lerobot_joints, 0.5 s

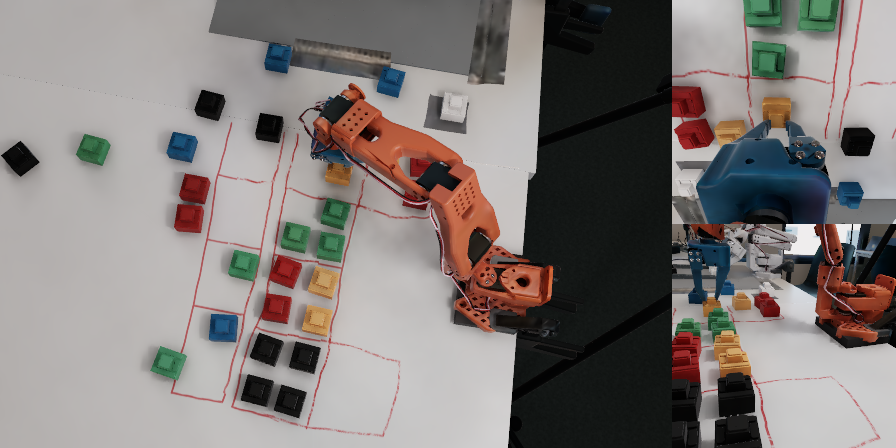R joints 33 26 -12 79 32, 205 -132 38, -1 -2 -100, 100 -4 -1, 15. Camera 150 212 896, 4 -29 -96, -99 -15 0
{"j1.pos": 32.5, "j2.pos": 25.8, "j3.pos": -12.5, "j4.pos": 78.5, "j5.pos": 32.4, "grip.pos": 13}

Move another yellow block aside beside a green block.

{"j1.pos": 31.2, "j2.pos": 20.9, "j3.pos": -14.0, "j4.pos": 84.9, "j5.pos": 30.4, "grip.pos": 24}
